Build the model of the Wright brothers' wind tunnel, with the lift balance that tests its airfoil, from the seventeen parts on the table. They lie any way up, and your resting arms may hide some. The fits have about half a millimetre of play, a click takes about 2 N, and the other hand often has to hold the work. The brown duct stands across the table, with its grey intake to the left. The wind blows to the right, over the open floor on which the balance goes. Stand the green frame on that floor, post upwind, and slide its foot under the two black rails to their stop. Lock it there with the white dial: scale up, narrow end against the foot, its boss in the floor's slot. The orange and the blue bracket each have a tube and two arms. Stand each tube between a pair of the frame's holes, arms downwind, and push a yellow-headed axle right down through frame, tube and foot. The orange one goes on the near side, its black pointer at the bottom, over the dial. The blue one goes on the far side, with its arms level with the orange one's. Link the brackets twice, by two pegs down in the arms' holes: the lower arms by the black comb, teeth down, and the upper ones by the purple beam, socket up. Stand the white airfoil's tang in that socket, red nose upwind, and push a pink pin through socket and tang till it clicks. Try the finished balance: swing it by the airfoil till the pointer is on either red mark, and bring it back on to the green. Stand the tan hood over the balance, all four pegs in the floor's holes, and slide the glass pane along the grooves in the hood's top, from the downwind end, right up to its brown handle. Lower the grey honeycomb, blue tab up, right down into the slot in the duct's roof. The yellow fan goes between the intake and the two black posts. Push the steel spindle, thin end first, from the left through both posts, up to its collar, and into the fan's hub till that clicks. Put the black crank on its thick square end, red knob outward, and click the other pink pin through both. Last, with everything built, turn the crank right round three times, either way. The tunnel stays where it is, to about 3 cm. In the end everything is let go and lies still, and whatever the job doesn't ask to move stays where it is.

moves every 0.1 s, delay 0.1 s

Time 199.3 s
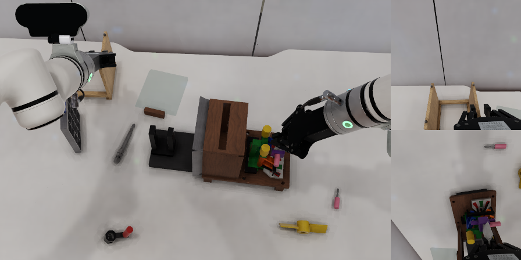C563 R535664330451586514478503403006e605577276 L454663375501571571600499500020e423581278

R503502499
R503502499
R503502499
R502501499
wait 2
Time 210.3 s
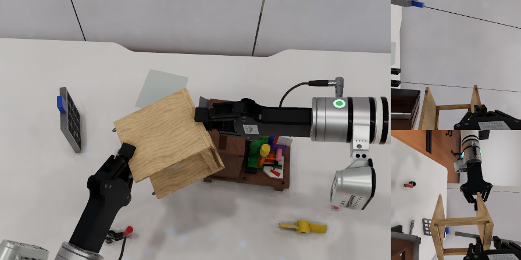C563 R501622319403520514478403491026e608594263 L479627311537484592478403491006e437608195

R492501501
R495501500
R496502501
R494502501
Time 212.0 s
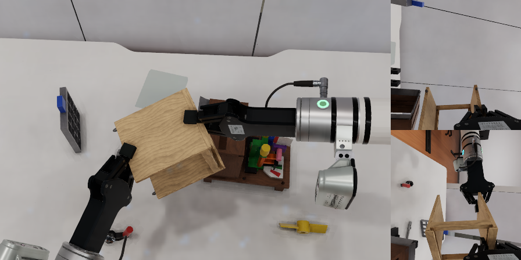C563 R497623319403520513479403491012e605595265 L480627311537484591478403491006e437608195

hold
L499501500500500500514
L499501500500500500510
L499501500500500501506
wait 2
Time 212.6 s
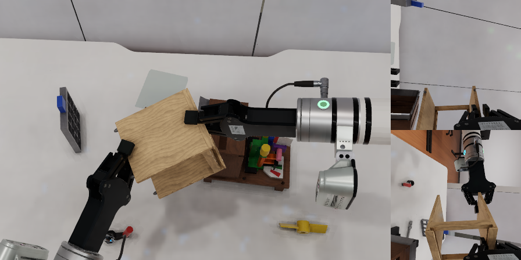C563 R497623319403520514478403490012e606594265 L479627311537483592478403491015e437607195

hold
R507489500504499496490 L495503488
R514480500509498492490 L489506476
R521476500513496489490 L488512486498498507500
R526476500514495488490 L490514501496497514500
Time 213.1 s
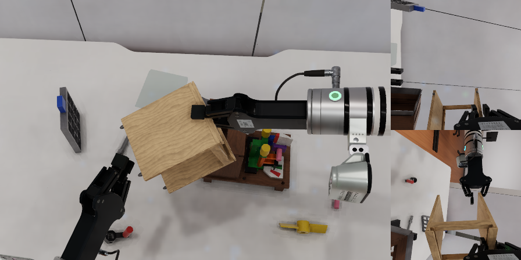C563 R502617318405527513471407480012e611588265 L476629306537486592483402492015e436605193

R517485501509497492490 L495507504497499509500e493494497
R519488500508497492490 L498510508496499510500e492496500
R526485498511495489490 L500513516495499516500
R519488501509497493490 L500507511497500510500
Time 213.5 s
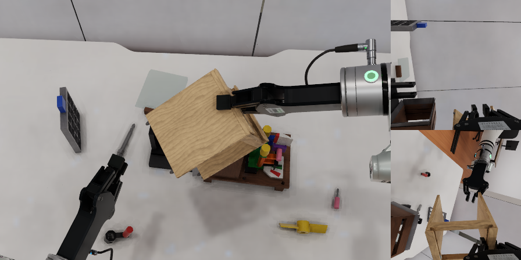C563 R511610318408537512461415464012e617578265 L475633310536499593502400498015e434603191

R521494501509496492490 L500509510497500510540
R530494499511494489490 L501514515496500516540
R522494503508497493490 L501507511498500510531
R523501502507496493490 L502507512498501510512
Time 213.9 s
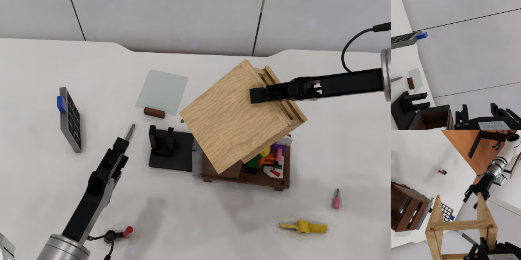C563 R519607319411544512456425451012e620570264 L475637314535509593518402502055e433604193

R531505499510493490490 L501513517496501516500
R523503502507497493490 L502506511497501510500
R521510502506496493490 L503507511497502510500
R527517501510493490490 L502513516496503516500
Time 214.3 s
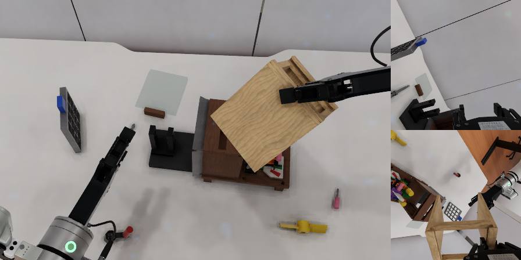C563 R529609319415552510453437438012e622567263 L474642320534521592536407508058e431606197

R528524502511492488490 L503513519495504518500
R523528501511491488490 L504513519495504518500
R513519500505495493490 L503507512498503511500
R508520500505495494490 L504507512498504510500
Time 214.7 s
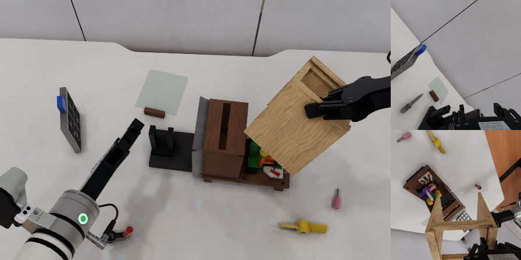C563 R538618320422562510453453425012e622567263 L475647327532535588556418512058e426608207

R509530502509491491490 L502513515495505516500
R507537502509490489490 L503513519495506518500
R503536502509490489490 L505513519495507517500e490503545
R500520501505494494490 L504508511497505510500
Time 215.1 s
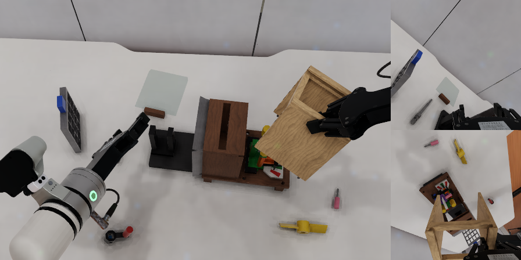C563 R541632320430571509459471413012e620570264 L475654333528550582575436513058e421609220

R498520501505493494490e493510506 L504507512497505509500
R497530502508489490490e489513509 L501515515494507514500
R496522500505493494490 L502507512497505510500
R494521500505492494490 L503507512497506510500
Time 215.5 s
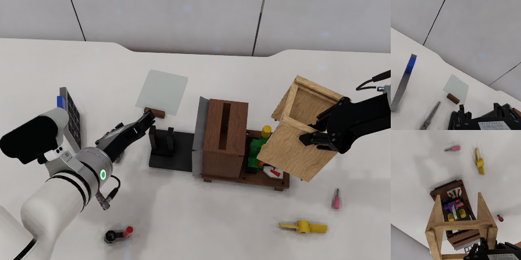C563 R540641321436577508466482408012e617574267 L475657338526558577584447511058e418608235

R494530502507489491490 L502516514494508514500
R494521501504493494490 L502507512497505509500
R491520502504492494490 L503506512497506509500
R491529502507488491490 L502515513494509513500
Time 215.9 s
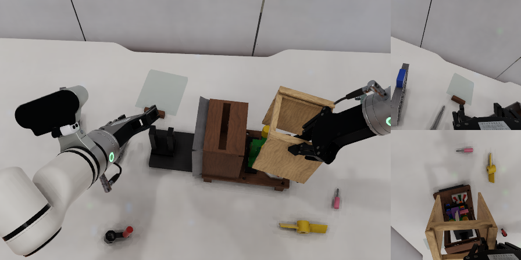C563 R538651321444582507477492403012e613576270 L476664342523568570592462507058e417604248

R491520501504492494490 L502506513497506509500
R490515502502495496490 L503506513497506509500
R489519503503494495490 L502516513493509513500
R491513500502496497490 L503515518493511513500
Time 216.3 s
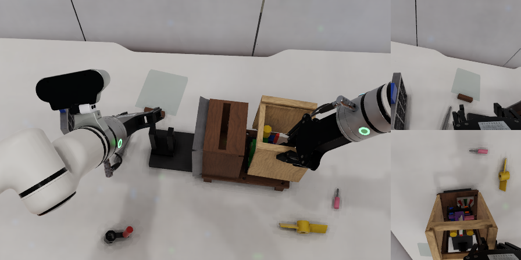C563 R534660321450586506488499401012e608578274 L476670346518577561598478499058e420597261

R495503501 L505513519493512512500
L504506511496507507500
L506504510497506505500
L503513507495508508500
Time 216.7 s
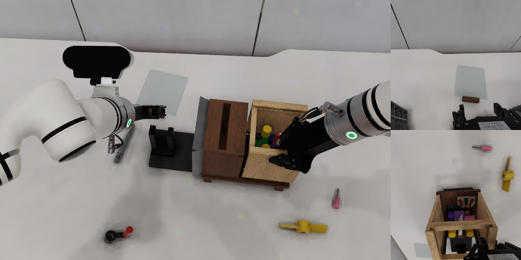C563 R533660321450586506489500401012e606579275 L476675351515584552599491486058e426591274

L506510508496507507500
L509504504498504502500
L506505503498502501500
L502508503498502502500
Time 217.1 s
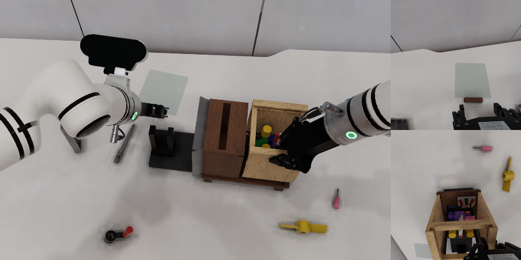C563 R533660322450587506489500401012e606579275 L476678354512588547598497480058e431588279

L504507503499502501500
L504506502499502501500
L503506501498502501500
L504506502498502501500
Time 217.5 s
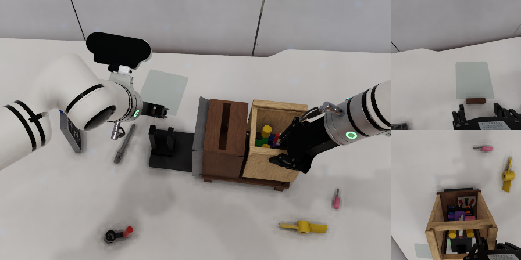C563 R533660322450587506489500401012e606579275 L477681355511589545597499477058e434588280

L504505502
L504503500
L502502499
hold
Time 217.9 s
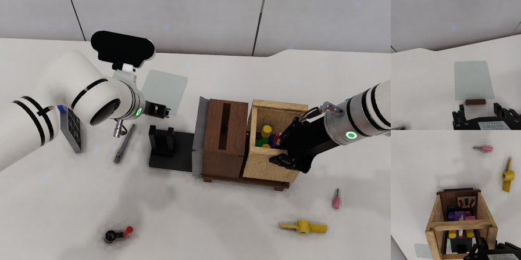C563 R533660322450587506489500401012e606579275 L477682356511589544597500476058e436588281

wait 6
R501500500
R501501500
R499502501
R497503501
R495504500
R495503500
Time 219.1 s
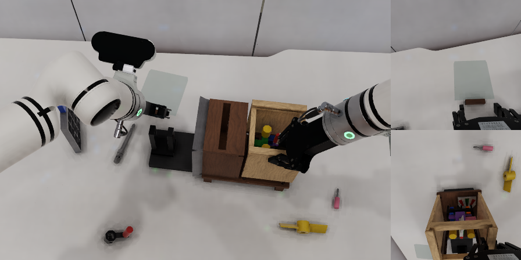C563 R532661322450587506489500401012e605580275 L478682356511589544597499476058e437589281

R497502500
hold
hold
hold
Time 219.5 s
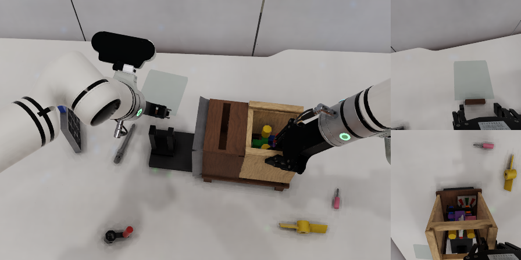C563 R532662322450587506489500401012e605580275 L478682356511589544597499476058e437589281

R501500500
R501500500500501499490
R501501500
R500502500
R500504500
R500505499
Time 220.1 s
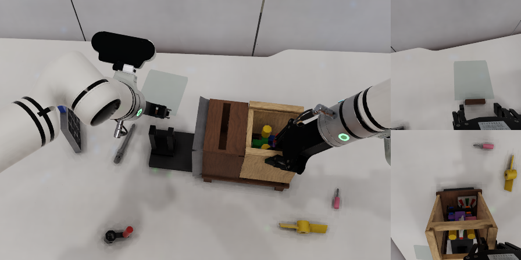C563 R532663322451587506488500401012e604580275 L478682356511589544597499476058e437589281

R501505499
R501505499
R501503500
hold
